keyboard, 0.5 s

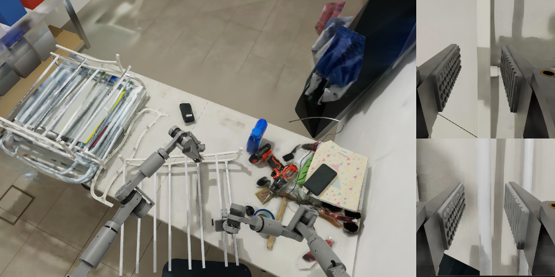R 94 1228 265, -2 96 30, 100 0 8, 33. L -6 1196 573, 32 94 15, 6 13 -99, 34. Camera 1307, 2 87 49, 100 -2 0

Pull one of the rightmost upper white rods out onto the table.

R> w1 z3 L> d1 f1
